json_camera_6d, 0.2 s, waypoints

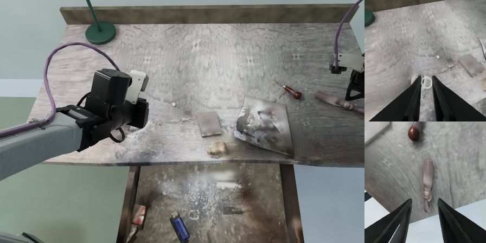R 477 -87 706, -3 47 88, 49 -76 42, 47. L -111 -44 685, 28 -22 93, 94 26 -23, 20. Camera 672, -5 -50 -86
{"right": {"position": [0.477, -0.087, 0.706], "rotation": [-0.873, -0.441, 0.209, 0.487, -0.764, 0.423], "gripper": 0.047}, "left": {"position": [-0.111, -0.044, 0.685], "rotation": [0.189, -0.942, -0.279, 0.940, 0.256, -0.226], "gripper": 0.020}}

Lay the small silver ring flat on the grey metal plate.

{"right": {"position": [0.477, -0.087, 0.706], "rotation": [-0.872, -0.442, 0.211, 0.489, -0.764, 0.422], "gripper": 0.048}, "left": {"position": [-0.072, -0.049, 0.683], "rotation": [0.221, -0.926, -0.304, 0.921, 0.301, -0.247], "gripper": 0.016}}
